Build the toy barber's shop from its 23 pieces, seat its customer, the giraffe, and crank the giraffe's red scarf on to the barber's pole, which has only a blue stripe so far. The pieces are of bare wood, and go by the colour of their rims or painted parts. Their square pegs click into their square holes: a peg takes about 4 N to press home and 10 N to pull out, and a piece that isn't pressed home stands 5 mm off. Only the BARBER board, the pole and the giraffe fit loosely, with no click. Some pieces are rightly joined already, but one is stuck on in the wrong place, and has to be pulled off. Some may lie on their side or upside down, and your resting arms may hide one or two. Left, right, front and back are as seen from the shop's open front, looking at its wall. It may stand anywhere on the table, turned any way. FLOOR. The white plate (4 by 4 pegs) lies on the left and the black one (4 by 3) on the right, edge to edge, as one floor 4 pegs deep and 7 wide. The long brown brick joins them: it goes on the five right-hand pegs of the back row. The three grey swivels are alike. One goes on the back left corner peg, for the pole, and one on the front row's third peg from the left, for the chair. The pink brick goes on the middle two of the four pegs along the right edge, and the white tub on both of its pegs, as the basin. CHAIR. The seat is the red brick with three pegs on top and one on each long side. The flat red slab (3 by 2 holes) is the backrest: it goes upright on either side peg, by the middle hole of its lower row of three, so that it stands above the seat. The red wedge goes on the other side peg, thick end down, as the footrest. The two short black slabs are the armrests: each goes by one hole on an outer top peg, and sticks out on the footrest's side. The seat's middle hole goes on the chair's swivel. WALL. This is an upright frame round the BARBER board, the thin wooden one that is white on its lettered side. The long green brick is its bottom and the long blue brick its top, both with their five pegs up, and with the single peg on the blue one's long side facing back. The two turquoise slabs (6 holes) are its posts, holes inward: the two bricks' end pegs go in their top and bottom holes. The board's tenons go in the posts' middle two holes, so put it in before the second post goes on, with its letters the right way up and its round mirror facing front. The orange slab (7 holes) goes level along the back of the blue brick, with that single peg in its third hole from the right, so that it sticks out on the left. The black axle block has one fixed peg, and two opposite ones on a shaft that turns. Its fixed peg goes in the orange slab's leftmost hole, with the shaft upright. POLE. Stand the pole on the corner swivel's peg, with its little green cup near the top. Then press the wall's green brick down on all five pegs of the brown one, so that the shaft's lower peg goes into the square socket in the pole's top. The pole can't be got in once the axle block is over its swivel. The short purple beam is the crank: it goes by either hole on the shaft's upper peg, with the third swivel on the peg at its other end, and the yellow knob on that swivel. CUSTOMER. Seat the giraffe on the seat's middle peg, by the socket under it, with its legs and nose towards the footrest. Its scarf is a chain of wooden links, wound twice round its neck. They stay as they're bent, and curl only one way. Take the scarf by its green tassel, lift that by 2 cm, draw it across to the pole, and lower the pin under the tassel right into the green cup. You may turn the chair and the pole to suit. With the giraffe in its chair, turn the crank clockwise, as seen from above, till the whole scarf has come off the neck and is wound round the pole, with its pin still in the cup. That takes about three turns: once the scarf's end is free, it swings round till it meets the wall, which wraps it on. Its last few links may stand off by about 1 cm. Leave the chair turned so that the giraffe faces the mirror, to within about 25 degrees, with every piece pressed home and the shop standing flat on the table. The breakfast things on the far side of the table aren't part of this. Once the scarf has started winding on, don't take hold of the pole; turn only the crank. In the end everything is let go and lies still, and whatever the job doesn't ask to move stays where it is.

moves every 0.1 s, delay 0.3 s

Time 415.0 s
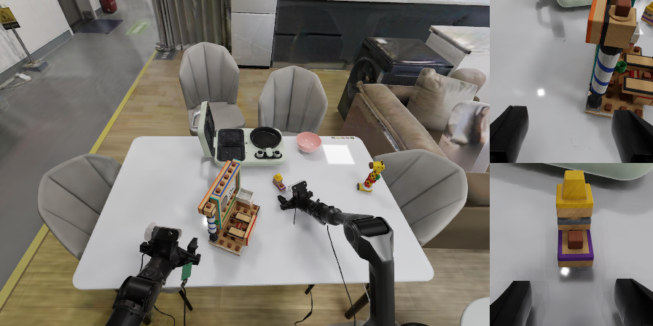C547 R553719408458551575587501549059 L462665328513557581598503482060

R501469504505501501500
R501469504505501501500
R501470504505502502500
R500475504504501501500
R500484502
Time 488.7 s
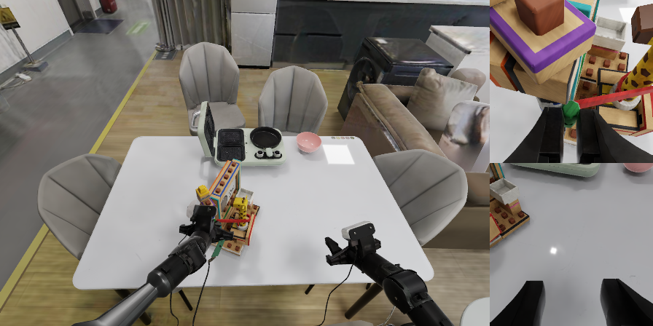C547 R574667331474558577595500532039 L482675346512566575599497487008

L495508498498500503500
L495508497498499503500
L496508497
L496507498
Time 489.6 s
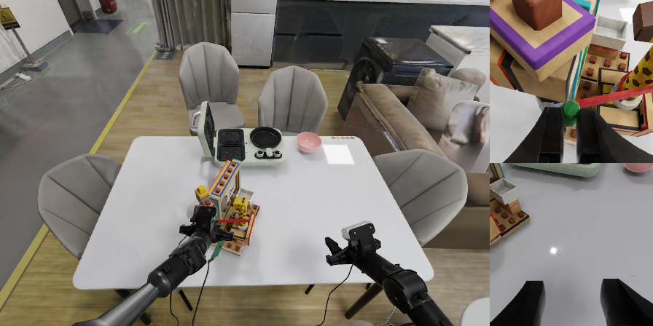C547 R574667331474558577595500532039 L482675346512565575599498486008

L493493495
L493493496
L495493498
L497493499
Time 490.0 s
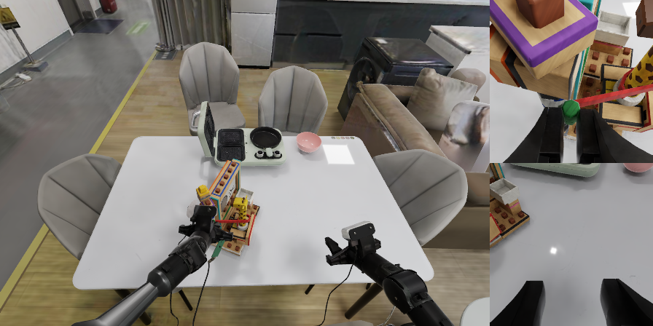C547 R574667331474558577595500532039 L481675345510567573599500486008

L498493499
L498493499
L498493499
L500493499
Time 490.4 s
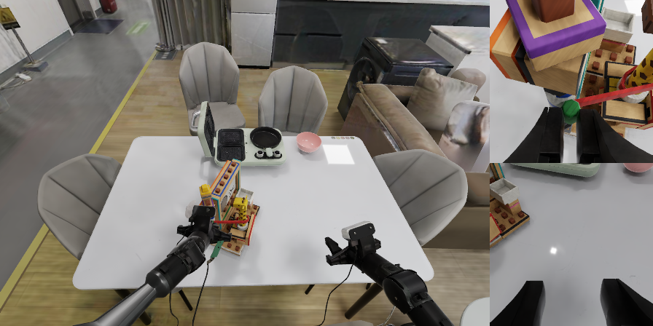C547 R574667331474558577595500532039 L480675345509568573599500487008

L501494500
L502494501
L503495501
L503496501
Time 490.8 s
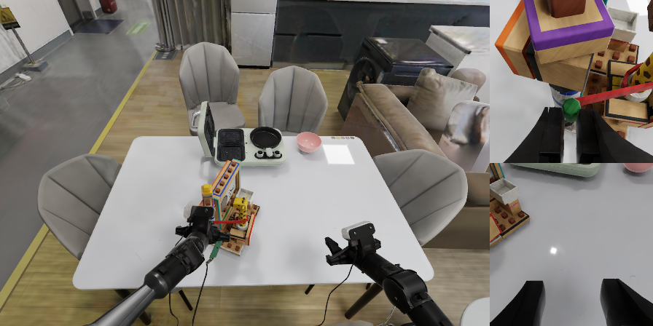C547 R574667331474558577595500532039 L479675344508568573599500488008

L500500500500500500500
hold
hold
hold
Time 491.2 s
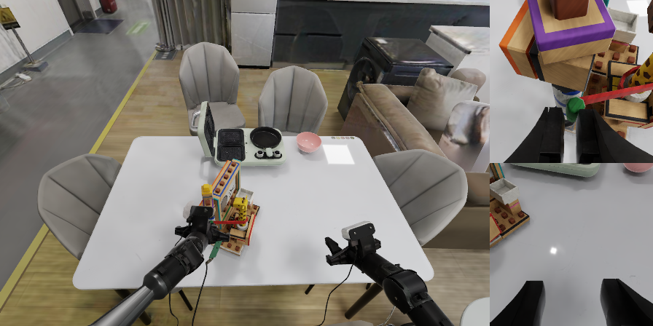C547 R574667331474558577595500532039 L479674344508568573599500488008

L502494501
L504488502
L506489504
L507493505
L506498503
L505501502
L504502502
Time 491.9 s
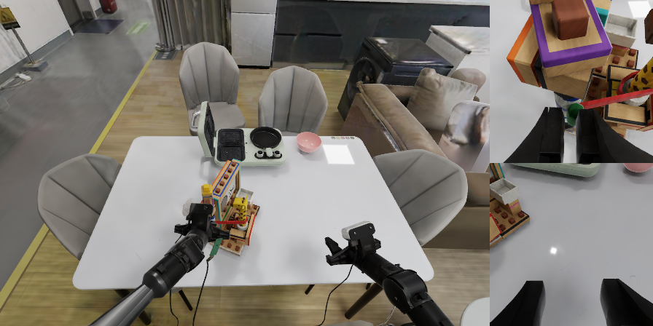C547 R574667331474558577595500532039 L479672345508568573599500489008

L504502502
L504501502
L504501502
L503501502
L502500501
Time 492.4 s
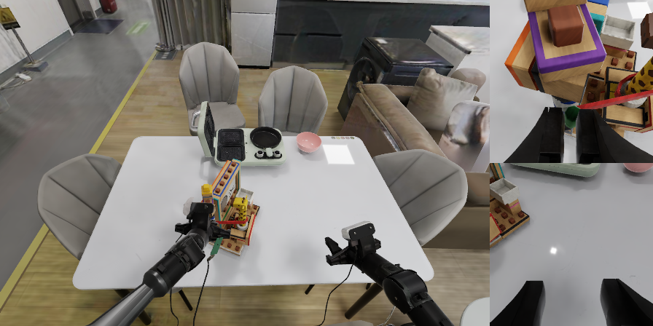C547 R574667331474558577595500532039 L479671345508568573599500489008

hold
hold
hold
hold
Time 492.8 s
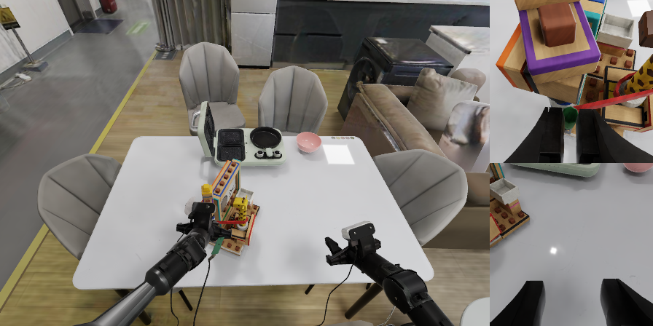C547 R574667331474558577595500532039 L480672345508568572599500489008

hold
L500501500
L500503500
L500505500
L500507500
L500510499
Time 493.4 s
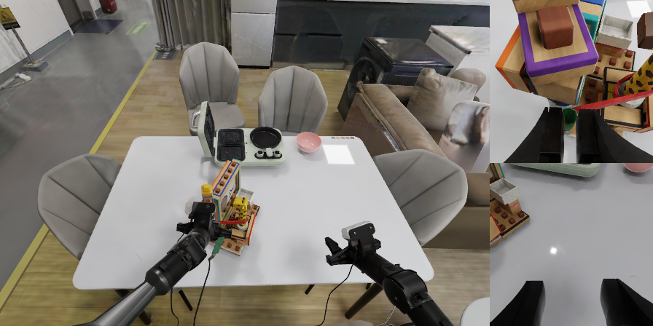C547 R574667331474558577595500532039 L480672346508568573599500489008

L500512499
L500509499
L500509499
L500511498
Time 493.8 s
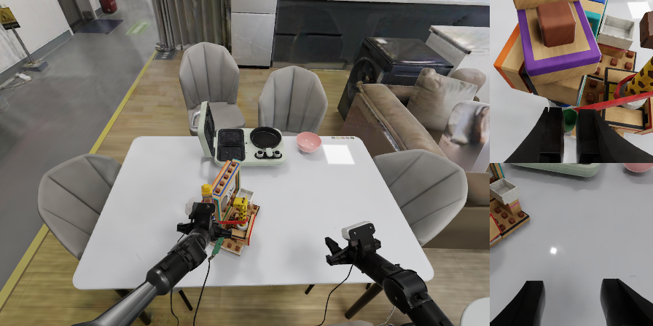C547 R574667331474558577595500532039 L480673346508568573599500489008

L500512498
L500513498
L499513497
L498513497
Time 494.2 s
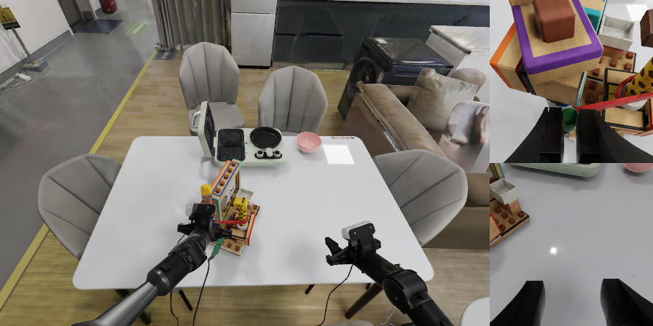C547 R574667331474558577595500532039 L480673346509566574599500489008

L498512497497501501500
L498513497497500502500
L497512497497500502500
L497512496496500501500
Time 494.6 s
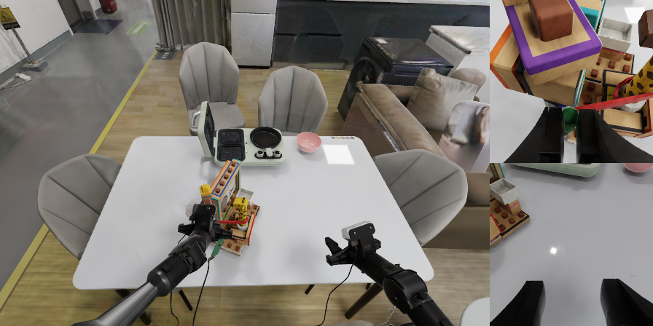C547 R574667331474558577595500532039 L481674346509566575599499489008

L497512497497500502500
L497511497497500501500
L497511497497499501500
L497511497497499501500
